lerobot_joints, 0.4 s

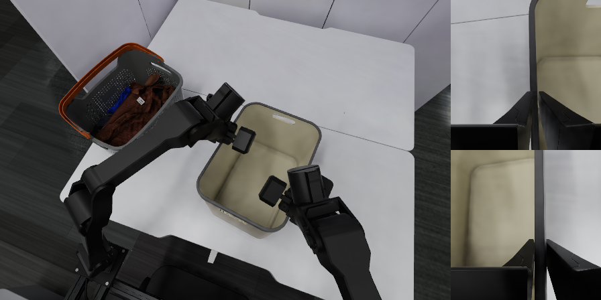R joints 29 76 75 -64 9 43, 277 -180 237, 45 6 -89, -23 -96 -18, 7. L joints -35 115 118 -62 -9 -21, 420 37 248, 50 -16 -85, -23 -97 5, 5. Camera 96 -51 843, 40 11 -91, 27 -96 0
{"right_j1.pos": 29.3, "right_j2.pos": 75.7, "right_j3.pos": 74.9, "right_j4.pos": -63.9, "right_j5.pos": 9.5, "right_j6.pos": 42.8, "right_grip.pos": 8, "left_j1.pos": -35.3, "left_j2.pos": 115.4, "left_j3.pos": 118.3, "left_j4.pos": -62.0, "left_j5.pos": -8.9, "left_j6.pos": -20.7, "left_grip.pos": 5}

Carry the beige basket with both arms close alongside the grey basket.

{"right_j1.pos": 43.7, "right_j2.pos": 92.8, "right_j3.pos": 92.6, "right_j4.pos": -67.2, "right_j5.pos": 16.0, "right_j6.pos": 57.6, "right_grip.pos": 0, "left_j1.pos": -21.8, "left_j2.pos": 109.4, "left_j3.pos": 111.0, "left_j4.pos": -59.4, "left_j5.pos": -1.4, "left_j6.pos": -8.0, "left_grip.pos": 0}
